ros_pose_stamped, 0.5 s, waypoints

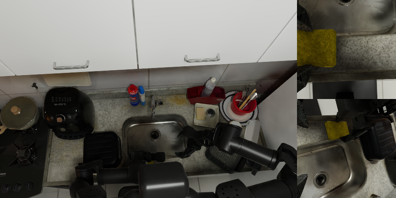R 301 -121 173, 6 63 -78, 96 -25 -13, 91. L 235 52 42, 0 -9 -100, -100 4 0, 65. Camera 40 38 1377, 42 -2 -91, -6 -100 0
right_pose: {position: {x: 0.3010, y: -0.1212, z: 0.1731}, orientation: {x: -0.760, y: -0.557, z: -0.222, w: 0.250}}
right_gripper: {position: 0.0907}
left_pose: {position: {x: 0.2345, y: 0.0520, z: 0.0420}, orientation: {x: 0.693, y: -0.720, z: 0.034, w: 0.032}}
left_gripper: {position: 0.0648}

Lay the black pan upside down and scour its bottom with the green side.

right_pose: {position: {x: 0.3028, y: -0.1436, z: 0.1803}, orientation: {x: -0.748, y: -0.586, z: -0.219, w: 0.220}}
right_gripper: {position: 0.0901}
left_pose: {position: {x: 0.2309, y: 0.0495, z: 0.0279}, orientation: {x: 0.697, y: -0.715, z: 0.028, w: 0.030}}
left_gripper: {position: 0.0535}
